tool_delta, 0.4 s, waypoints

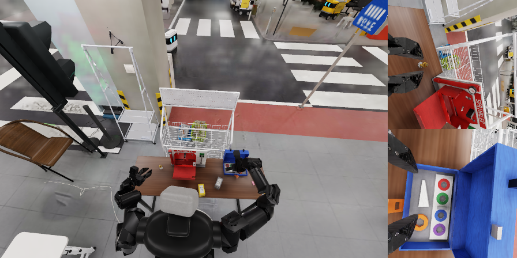R 362 1262 531, -2 97 26, 100 0 6, 88. L -336 1111 466, 34 57 74, 91 0 -42, 26. Camera 1357, 1 79 62, 100 -1 0

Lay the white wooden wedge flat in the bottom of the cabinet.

R498499542500499500501 L500500500500500500501
